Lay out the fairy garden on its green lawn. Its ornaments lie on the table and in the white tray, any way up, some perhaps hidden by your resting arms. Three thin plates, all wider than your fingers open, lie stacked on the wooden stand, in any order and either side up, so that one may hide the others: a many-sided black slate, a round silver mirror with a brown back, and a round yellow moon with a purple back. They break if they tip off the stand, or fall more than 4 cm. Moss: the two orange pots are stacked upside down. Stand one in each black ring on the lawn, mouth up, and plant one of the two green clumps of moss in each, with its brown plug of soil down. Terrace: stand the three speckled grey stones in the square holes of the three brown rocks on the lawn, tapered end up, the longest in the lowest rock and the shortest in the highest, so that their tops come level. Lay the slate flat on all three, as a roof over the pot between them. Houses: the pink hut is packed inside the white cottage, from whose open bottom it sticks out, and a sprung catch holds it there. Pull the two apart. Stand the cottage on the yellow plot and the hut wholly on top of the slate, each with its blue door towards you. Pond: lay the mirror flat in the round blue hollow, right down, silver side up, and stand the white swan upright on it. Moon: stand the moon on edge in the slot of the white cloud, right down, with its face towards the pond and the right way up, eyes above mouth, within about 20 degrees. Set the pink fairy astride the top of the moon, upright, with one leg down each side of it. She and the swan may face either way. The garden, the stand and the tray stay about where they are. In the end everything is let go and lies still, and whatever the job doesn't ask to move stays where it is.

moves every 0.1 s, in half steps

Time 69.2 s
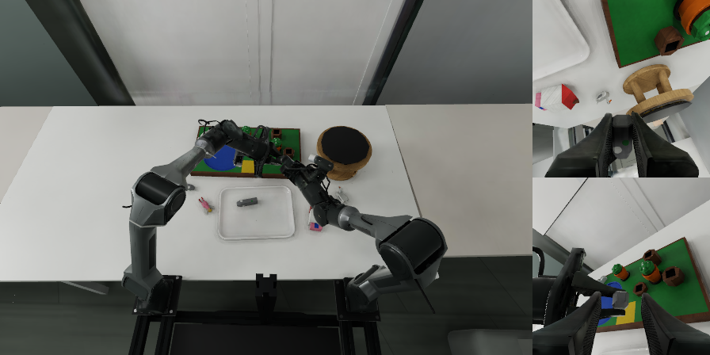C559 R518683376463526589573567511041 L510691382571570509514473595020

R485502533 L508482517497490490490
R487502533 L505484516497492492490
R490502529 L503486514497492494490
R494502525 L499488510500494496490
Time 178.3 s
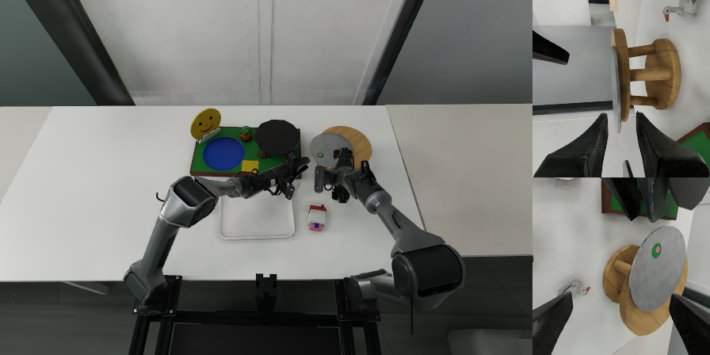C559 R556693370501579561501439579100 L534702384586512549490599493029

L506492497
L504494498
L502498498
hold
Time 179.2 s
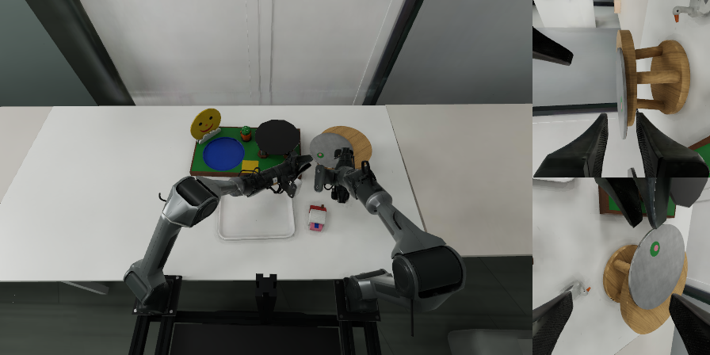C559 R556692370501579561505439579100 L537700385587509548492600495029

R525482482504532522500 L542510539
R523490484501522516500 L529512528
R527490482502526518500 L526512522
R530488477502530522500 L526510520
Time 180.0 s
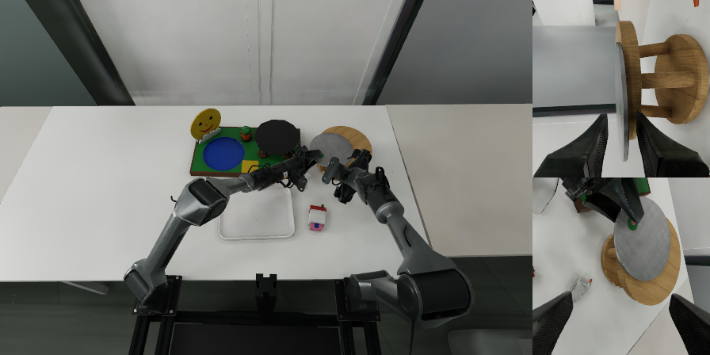C559 R562686366504576565540439569100 L545701392587509548492600495029

R517498486501518512500 L498504502
R517498486501516510500 L498504502
R517498486501514510500 L498504502
R517496486501516510500
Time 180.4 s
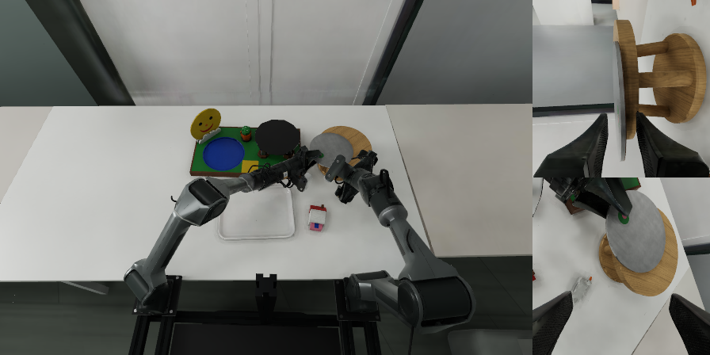C559 R564684365505575565549441564100 L545702392587510549491599494029

R517496486501518512500
R517498486501516510500
R513500489499512506500
R509504491498506504500
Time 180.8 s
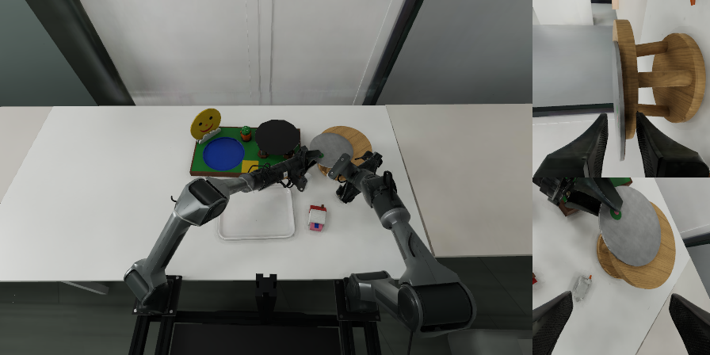C559 R566683364506575565557443560100 L545702392587510549491599494029

R507504493
R506504495
R504504496
R504504496
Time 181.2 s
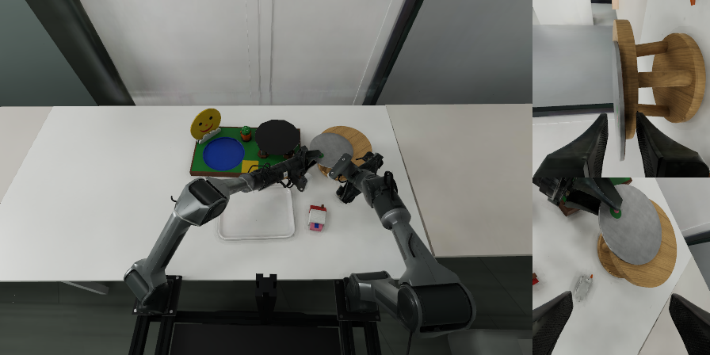C559 R566684363506576565558444559100 L545702392587510549491599494029

R504502496
R504502498
hold
hold
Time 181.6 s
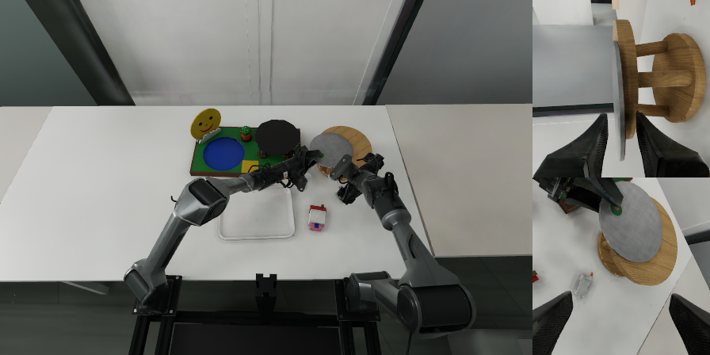C559 R567684363507576565558444560100 L545702392587510549491599494029

hold
hold
hold
L500500500500498500481
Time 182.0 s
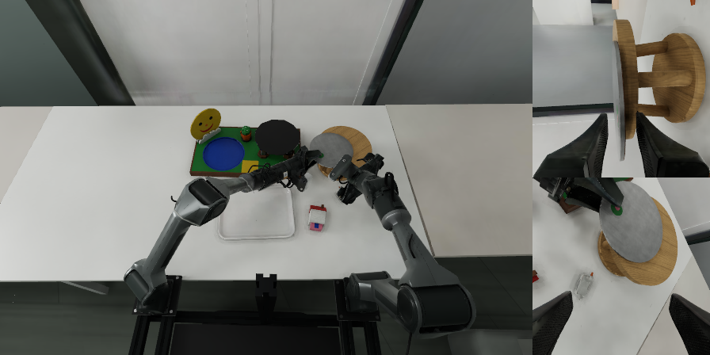C559 R567684363506576565557444560100 L545702392587510549491599494029

L500500500500498500481
L500500500500498500490
hold
hold
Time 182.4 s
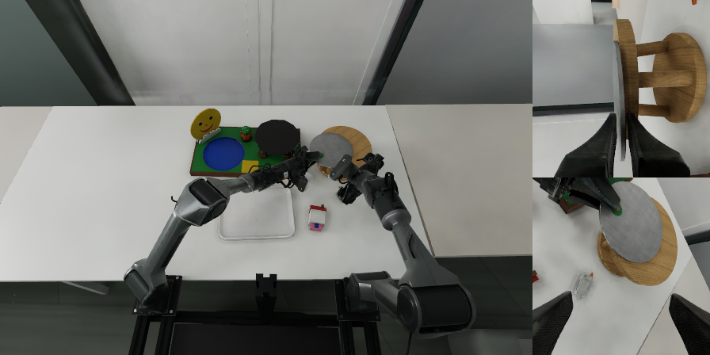C559 R567684363506576565558444560100 L545702392586510549492599494011

hold
R496502498498504502500 L500494500
R494506495498506504500 L500488500
R489512491495512506500 L500480500500500500489
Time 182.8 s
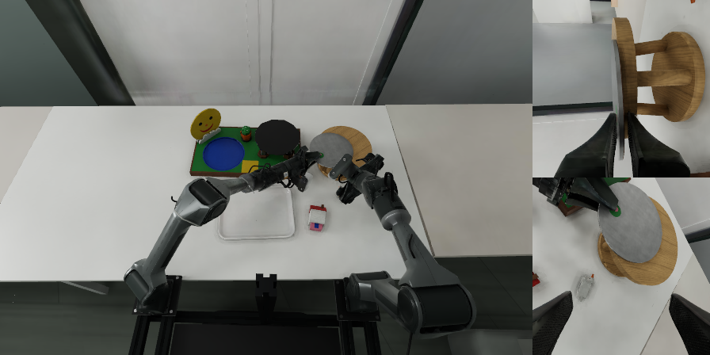C559 R566684363506576565561446558100 L545702392586511550491599494009

R485518487493514507500 L502472498500502500489
R484520483491518509500 L502476498500502500495
R486524481489520509500 L502490500
R486526481489520509500 L500482500
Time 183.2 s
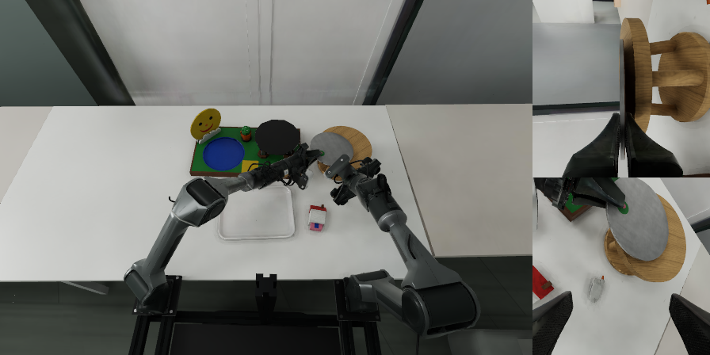C559 R563686361507578562570451553100 L545699392586510550492599494005

R488528483489520507500 L500474500502500500500
R488530483487520507500 L498458500500500500496
R488528483487520507500 L494442499498500500496
R488528483489520507500 L478434500488496503496
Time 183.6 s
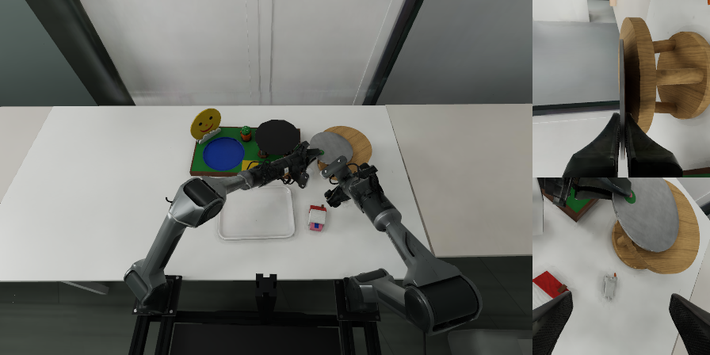C559 R561689358509581558577458548100 L545697392585514550489599492005

R488526483489520507500 L464428501482492506496
R488526483489520507500 L442434507474484506496
R488526483488520505500 L425442513471478509496
R488526483488520505500 L413452516469470509496
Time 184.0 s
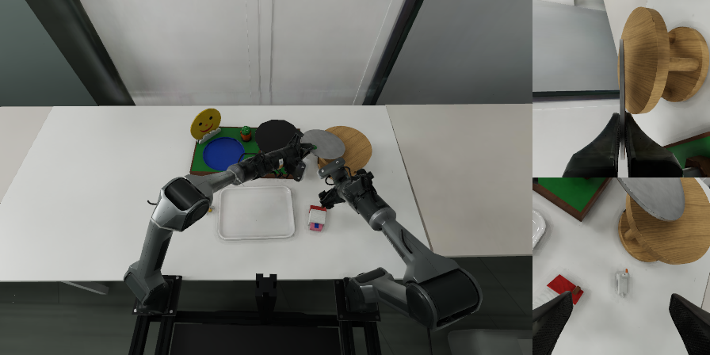C559 R558692356509584554585465540100 L537690392580527554484596477005

R488526483488520505500 L409454516471466509496
R495520486490514503500 L437462512480476504496
R495520486490514503500 L439462511484474501496
R493520485490514503500 L431462510484468501496
